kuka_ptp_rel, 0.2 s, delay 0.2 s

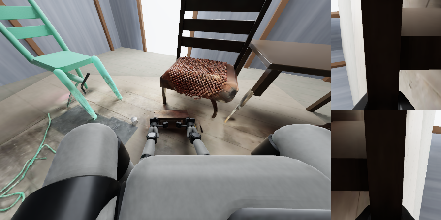R joints 14 -5 -2 -79 -98 2 2, 592 -133 36, 94 0 -35, 35 0 94, 18. L joints 13 -4 -1 -78 -97 1 3, 592 145 35, 94 0 -34, -34 0 -94, 18. Torso joints 54. Base. Camera 61 60 691, 70 0 -72, 0 -100 0

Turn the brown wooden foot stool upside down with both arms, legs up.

R: PTP_REL {A1 0.09, A2 0.08, A3 -0.06, A4 0.03, A5 0.02, A6 -0.02, A7 -0.04}
R: GRIP(10.7)
L: PTP_REL {A1 0.12, A2 0.02, A3 -0.10, A4 0.06, A5 0.06, A6 0.04, A7 0.07}
L: GRIP(10.5)
SET_base({forward -6.6, left 0.0, turn_left 0.00})
